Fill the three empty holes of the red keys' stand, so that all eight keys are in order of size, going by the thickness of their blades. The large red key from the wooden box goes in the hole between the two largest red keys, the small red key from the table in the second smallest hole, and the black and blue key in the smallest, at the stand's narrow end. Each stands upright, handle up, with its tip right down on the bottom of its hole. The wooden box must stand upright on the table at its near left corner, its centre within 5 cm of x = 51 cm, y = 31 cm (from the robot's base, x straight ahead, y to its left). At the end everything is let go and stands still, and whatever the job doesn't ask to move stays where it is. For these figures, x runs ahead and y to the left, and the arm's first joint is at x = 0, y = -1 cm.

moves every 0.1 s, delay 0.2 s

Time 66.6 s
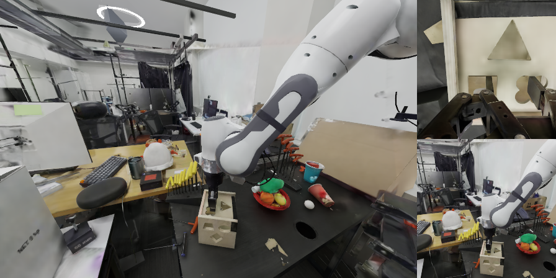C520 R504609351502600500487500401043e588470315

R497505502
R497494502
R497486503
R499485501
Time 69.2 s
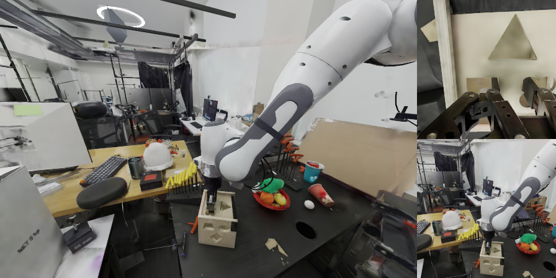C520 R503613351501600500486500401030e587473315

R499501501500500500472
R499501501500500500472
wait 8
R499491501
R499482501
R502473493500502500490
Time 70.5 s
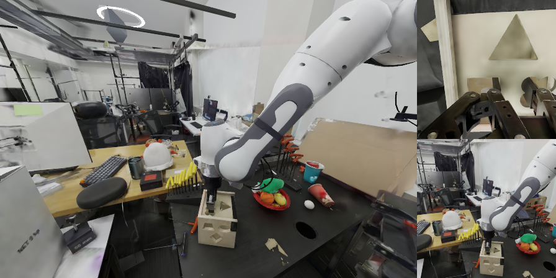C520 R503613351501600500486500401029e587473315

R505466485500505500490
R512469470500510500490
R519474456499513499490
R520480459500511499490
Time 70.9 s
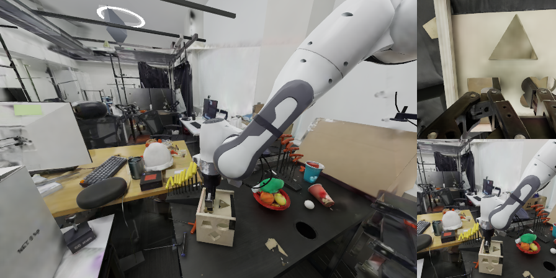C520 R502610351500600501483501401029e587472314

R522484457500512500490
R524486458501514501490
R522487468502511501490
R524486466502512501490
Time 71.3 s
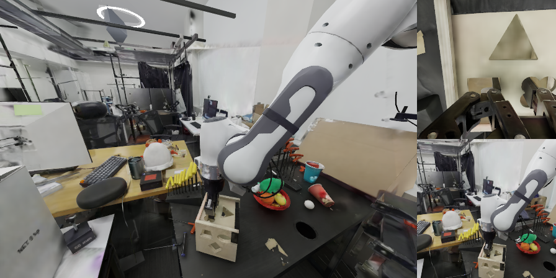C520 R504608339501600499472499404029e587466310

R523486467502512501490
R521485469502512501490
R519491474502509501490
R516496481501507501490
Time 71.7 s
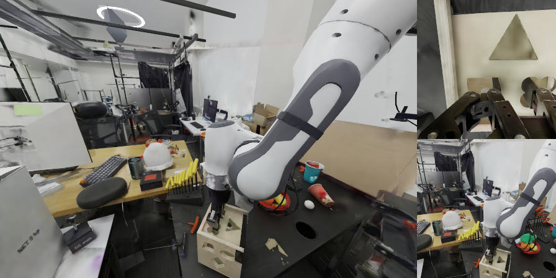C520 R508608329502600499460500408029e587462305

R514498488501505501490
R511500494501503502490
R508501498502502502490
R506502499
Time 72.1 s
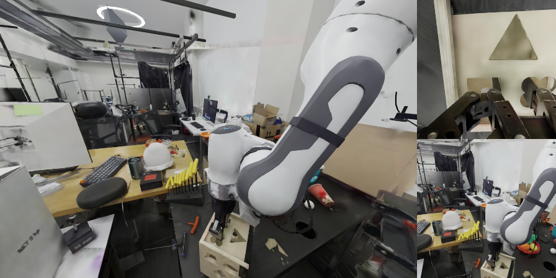C520 R511610324502600499454500411029e586461302

R505502498
R504503498
R503503497
R503503498
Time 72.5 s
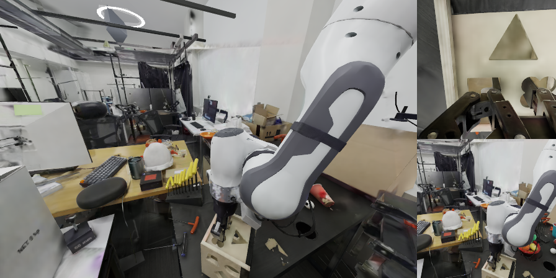C520 R512612324502600499453500412029e586461302

R502503498
R502502499
R502502499
R502502499
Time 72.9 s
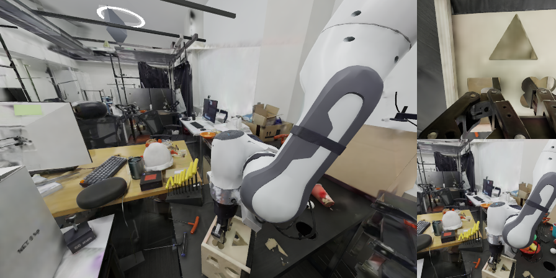C520 R512613323502600499453500412029e586462302

R502502499
R502502498
R503502498
R503502498
R503501498
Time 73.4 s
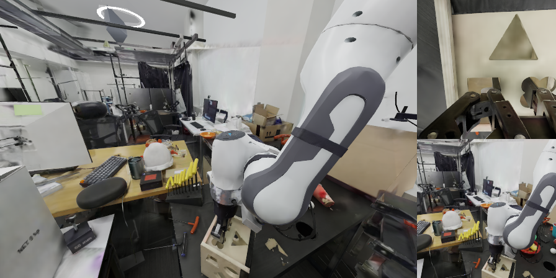C520 R512613324501600500453501412029e585462301

R503501498
R503501498
R503501498
R503501498
R503501498
R503501498499500500514
R503501498499500500511
R503501498499500500511
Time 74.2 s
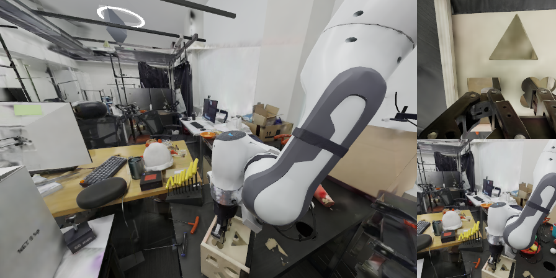C520 R512613324501600501453501412029e585462301

R503501498
R503501498
R502500499
R502500499
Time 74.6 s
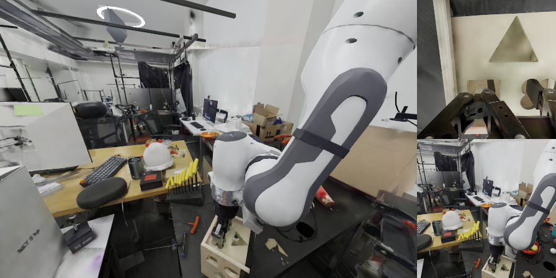C520 R512613324500600500453501412040e585462301

R502500499
R502500499
hold
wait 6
R500487499
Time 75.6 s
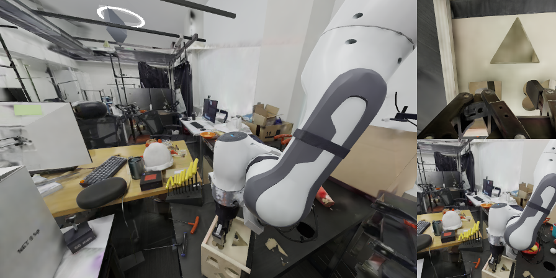C520 R513614323501600500453500412040e585462301

R500475499
R497465502501495500500
R495459506501490499500
R493463511502483499490
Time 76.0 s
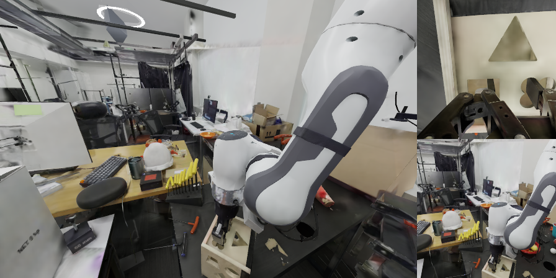C520 R512612323500600500454500411040e586461301

R491471515502478499490
R489479518503474499492
R486485520504473499500
R484488520504472499500
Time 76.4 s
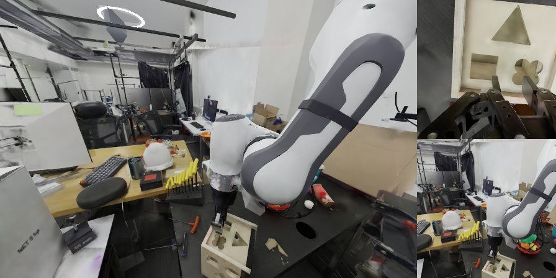C520 R509602325499600500469500405030e589456302

R482488520504472499500
R480490520504472499500
R479492521504472499500
R479496521504472499500
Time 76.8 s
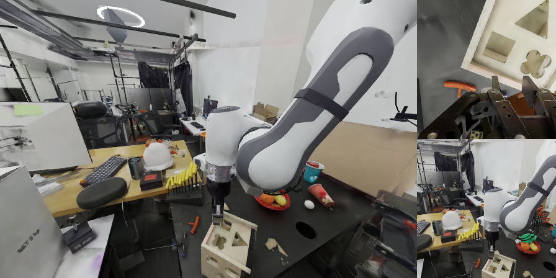C520 R505598329498600502497502400030e591455304

R479499521504472499500
R478503521504472499500
R478505521504472499500
R478507521504472499500
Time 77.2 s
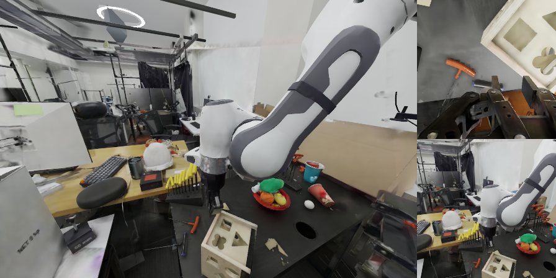C520 R501595333497600504525504403030e591457307

R478509520504472499500
R478511520504472499500
R478512520504472499500
R478514520504472500500
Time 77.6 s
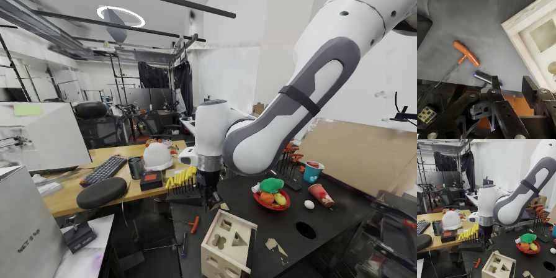C520 R497595337496600505552506415029e591460310

R478516519504472500500
R478517519504472500500
R478518519504472500500
R479522519504472500500
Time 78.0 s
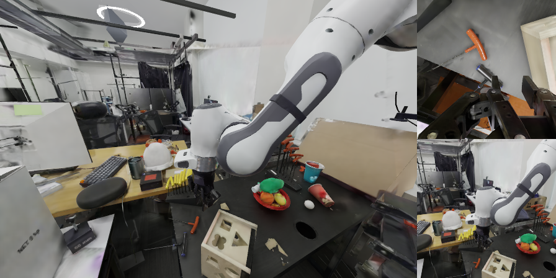C520 R493598340494600505574508433029e590465314

R479526519504472500500
R483533517504477500500
R486536515503483500500
R488536513503488500500
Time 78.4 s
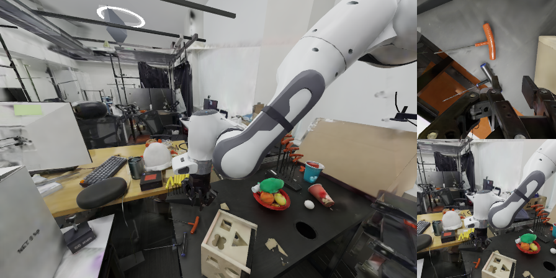C520 R489603343492600505590510457029e588472317

R488527510503493500500
R489523509503496501500
R489518508503498501500
R490517508503498501500
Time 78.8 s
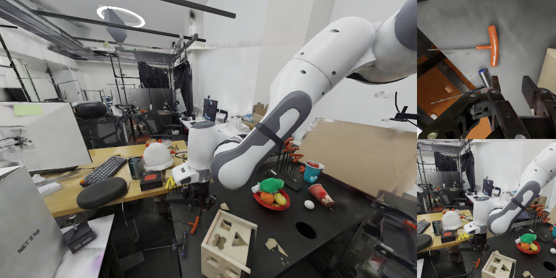C520 R488612345492600505594509467029e587479319

R491516507503499501500
R491515507503499502500
R491515507503499502500
R491515507503499502500
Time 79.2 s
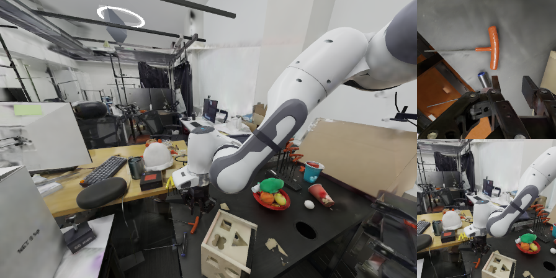C520 R488615345493600504594508468029e586483320

R492514508503499502500
R491511508504499502500
R491508508504499502500
R491506508504499502500
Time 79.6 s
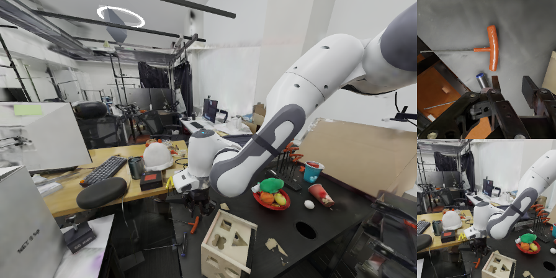C520 R489618345493600504594508468029e586485320

R491505508504499501500
R492505508504499501500
R493505507503500501500
R495505504
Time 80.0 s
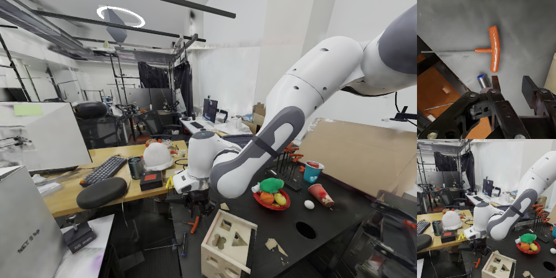C520 R488619346492600504595509469029e586486320

R496503502
R498501501
hold
hold
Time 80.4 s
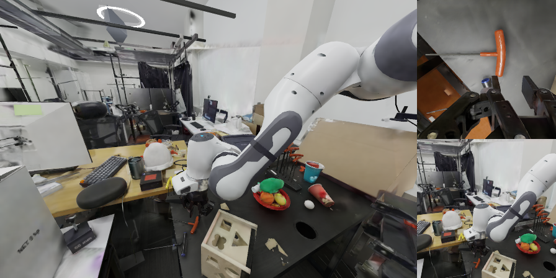C520 R486620347491599506595510470029e585488320

R501498500
R502499500
R502499500
R502499500
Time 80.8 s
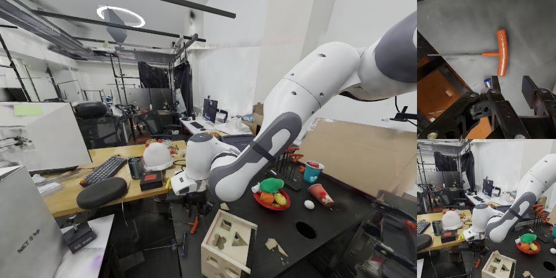C520 R486620347491599507595511469029e584488319

R502499500
R502499499
R502499499
R500512500500501500500
R499525501500502500500
R497535501
R494539502500503500500
R491533502
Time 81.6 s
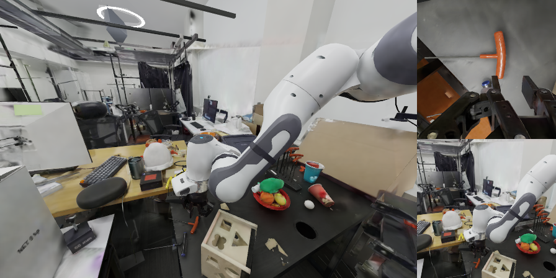C520 R487623347492599507594510468029e584490319

R490529502
R490524503
R491518503
R491516503
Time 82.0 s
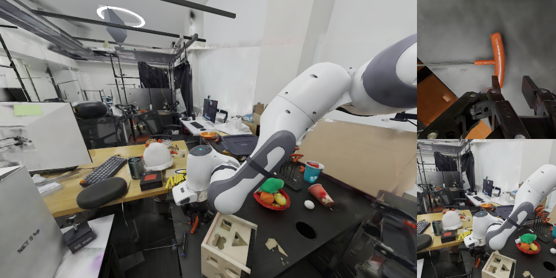C520 R487632347493600507594509467029e583498319

R492515503
R493514503
R494514503
R495512502
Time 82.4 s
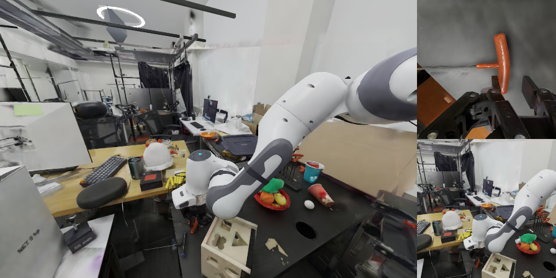C520 R486635348492599507594510466029e582502318

R495512502
R496511502
R496509502
R497507501
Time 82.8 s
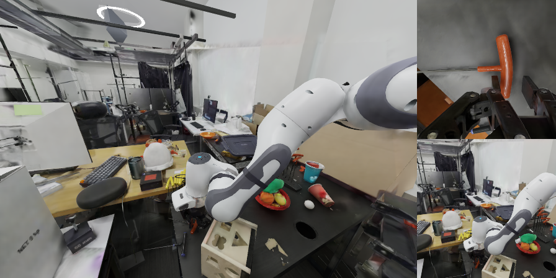C520 R485638348492599507593510465029e582505317

R497505501
R497504501
R498504501
R498504501
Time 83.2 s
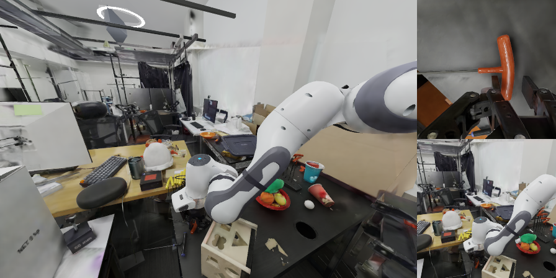C520 R485639348492599508593510465029e582507317

R499504500
R499503500
hold
hold
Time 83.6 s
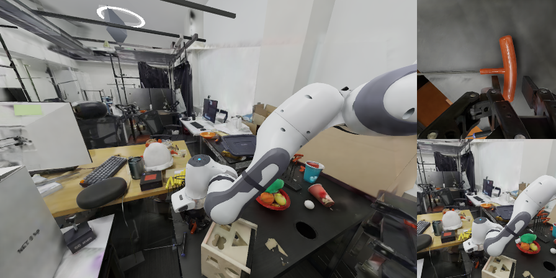C520 R484640348491599508593511466029e582508317

hold
hold
R501500499500500500471
R501500499500500500471
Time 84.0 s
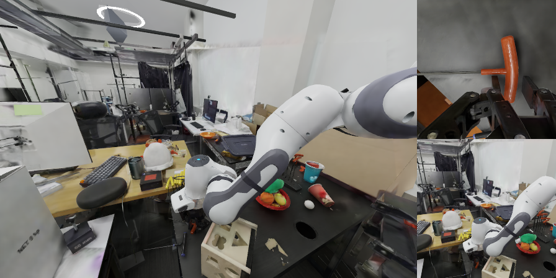C520 R484640348492599507594510466029e582509317

R501500499500500500474
R501500499500500500483
R501500500500500500486
R501500500500500500486
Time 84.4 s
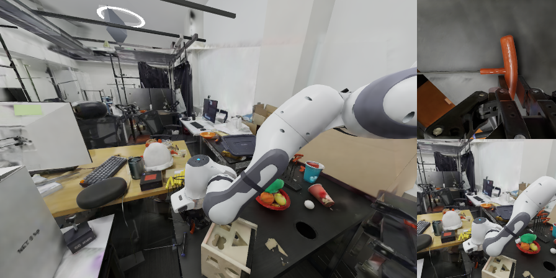C520 R484640348492599507594510466014e582509317

R501500500500500500486
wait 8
R502490499
R503480498
R503464497
R502449498
R502435498
R504426498
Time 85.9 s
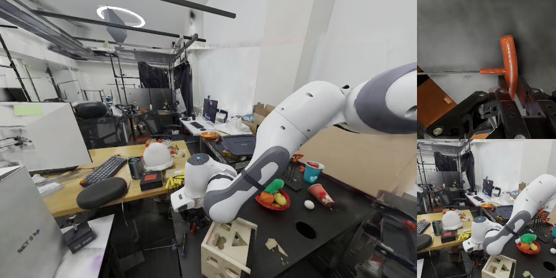C520 R484637348492599508594510467014e582505317

R508422496
R512422494498502498490
R530427496501499494490
R546432499503497490490
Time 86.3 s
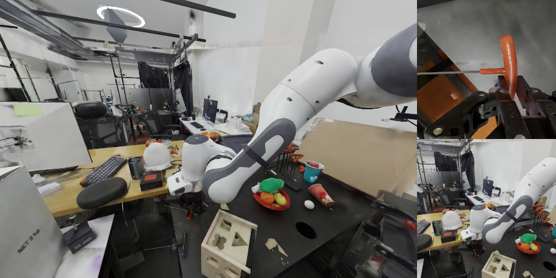C520 R482619349490599509594512468014e583491318

R556445501505495488490
R560455503506493487490
R559463506507492488490
R548472505506493490490
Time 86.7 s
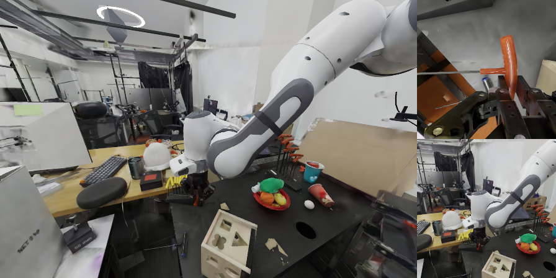C520 R490602350497599511595506470014e588474317

R546473506506492490490
R546472506506491490490
R548469508507491489490
R540471507506492491490
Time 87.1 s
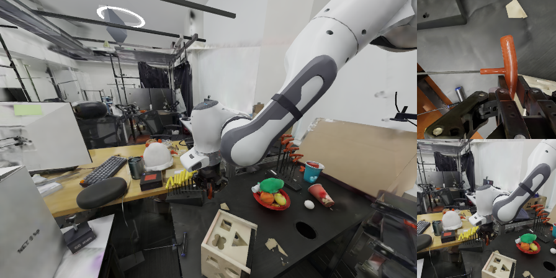C520 R503596352507598516597497476014e592463316

R541470507507492491490
R543469508507491491490
R548468509508491490490
R540472507507492491490
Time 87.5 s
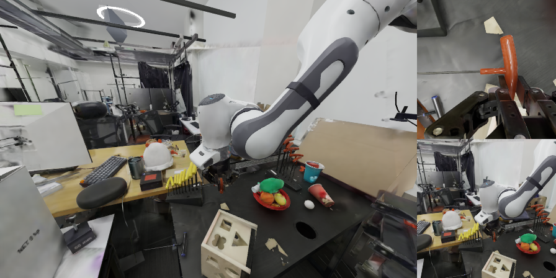C520 R514590355514597521598490481014e596456313

R541471508507492491490
R543471508507491490490
R547470510508490489490
R539474508507491491490
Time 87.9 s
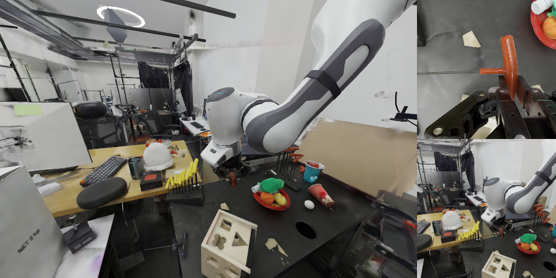C520 R525585357521594527597482487014e600449311

R540474508507491491490
R542474509508491490490
R546473511509490489490
R538476509507491491490
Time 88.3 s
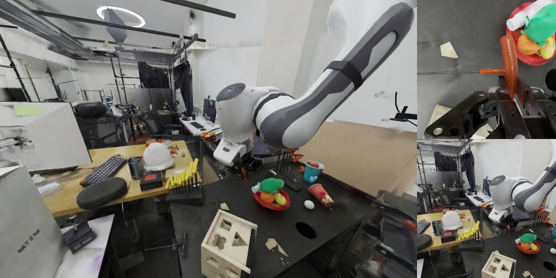C520 R537580360528590534596473492014e604444308

R538476509508491491490
R541476510508490490490
R545476512509489488490
R537479509508491490490
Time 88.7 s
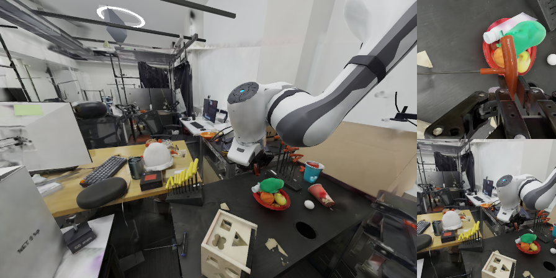C520 R548576363534585541593465496014e608440306

R537480509508491490490
R539481511508490490490
R543481513509489488490
R536483511508490490490
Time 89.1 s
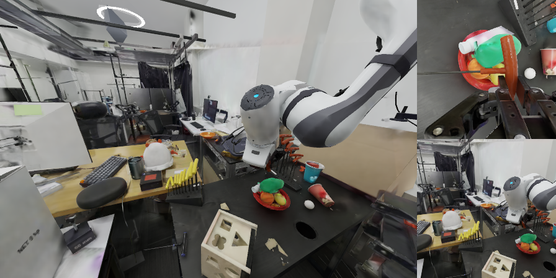C520 R560573367539579548590455500014e612436304

R536484511508490490490
R537485512509489490490
R541485514509489489490
R533487511508491491490
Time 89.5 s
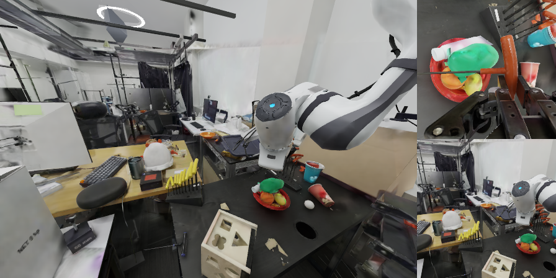C520 R572571370543571555584446504014e614434303

R533489512509491492490
R534490514510490491490
R538492516511489490490
R531493512509491493490
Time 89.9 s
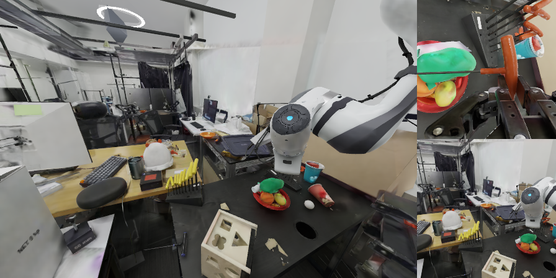C520 R584570374546563562577437507014e616433302

R531495513509491493490
R531495515510491492490
R535497517510490491490
R528499514509491493490
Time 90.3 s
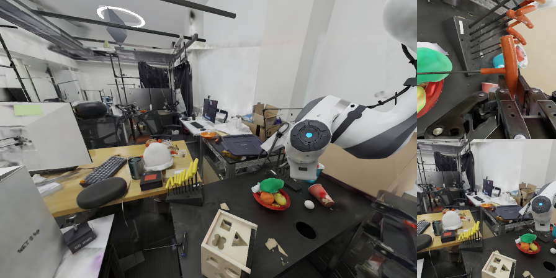C520 R596571379547554569569428509014e617433303

R528502514508491493490
R530504516509490492490
R534506519509490491490
R527506515508491493490
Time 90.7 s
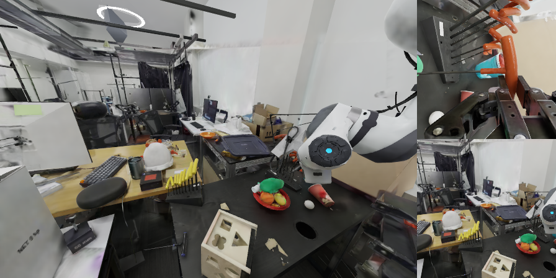C520 R608570383547545576561421508014e617433304

R526509517508491494490
R526511519508491494490
R531514522508490493490
R522513517506492495490
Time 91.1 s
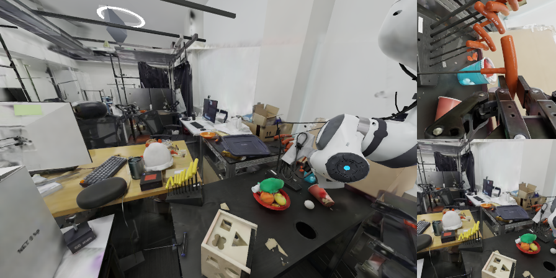C520 R619572387546535582552415507014e615436308

R517521519504494497490
R511528522503494499490
R505528523503495501490
R506535526503496502490
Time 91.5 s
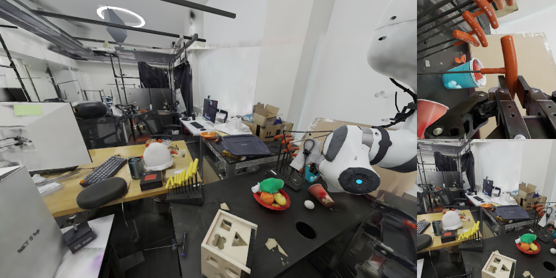C520 R629575391544528585545411506014e612441313

R505541529502496502490
R502538526502496502490
R505540527502496503490
R505540525501497503490
